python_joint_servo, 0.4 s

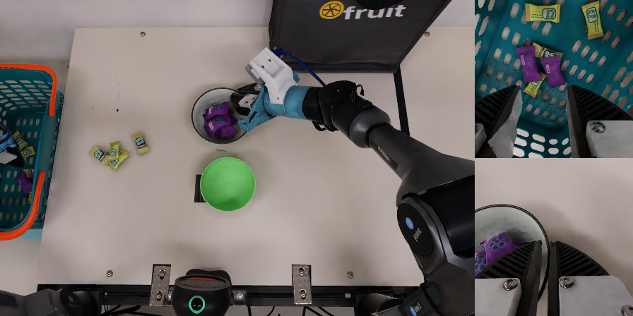R joints 16 114 -66 80 31 -95, 429 -23 202, 39 65 -65, 76 -63 -18, 7. L joints 38 115 -70 -5 48 13, 290 504 122, 6 -2 -100, 50 -87 5, 41. Camera 109 -25 847, 27 1 -96, 0 -100 -1
right.servo_j([0.272, 1.991, -1.157, 1.397, 0.541, -1.656])
right.gripper.move(0.007)
left.servo_j([0.657, 2.000, -1.213, -0.083, 0.830, 0.226])
left.gripper.move(0.041)

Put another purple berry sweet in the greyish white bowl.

right.gripper.move(0.000)
left.servo_j([0.686, 2.146, -1.226, -0.009, 0.724, 0.056])
left.gripper.move(0.040)
